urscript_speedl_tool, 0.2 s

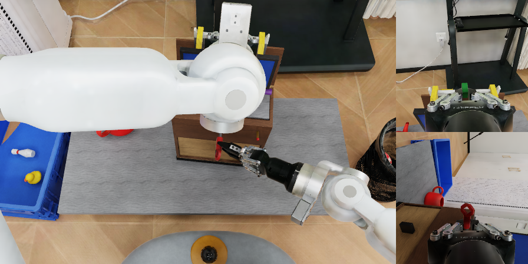R 56 778 331, -85 19 48, -20 -98 4, 14. L 67 556 477, 10 60 79, 99 0 -12, 12. Camera 1233, 0 90 43, 100 0 0

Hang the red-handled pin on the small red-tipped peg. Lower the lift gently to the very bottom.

speedl(in_tool([0.101, -0.002, -0.046, 0.02, -0.03, 0.08]), a=5) # right
rq_move(255) # right
speedl(in_tool([-0.002, 0.000, 0.001, 0.00, 0.00, 0.00]), a=5) # left
rq_move(255) # left
